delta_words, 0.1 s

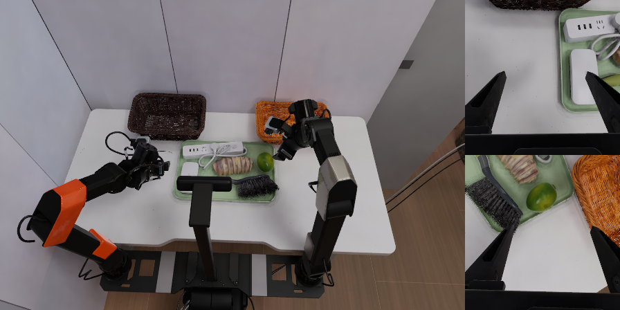R 165 875 627, -30 86 41, 50 -22 83, 91. L -261 937 599, 9 71 70, 100 -7 -5, 93. Camera 1090, 0 83 56, 100 0 0

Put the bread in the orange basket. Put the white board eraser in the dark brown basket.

R left 25 down 29 away 19 tipnear 5 ccw 10 tipright 2 close 9 L right 32 down 14 away 5 tipnear 2 cw 2 tipleft 1 close 7
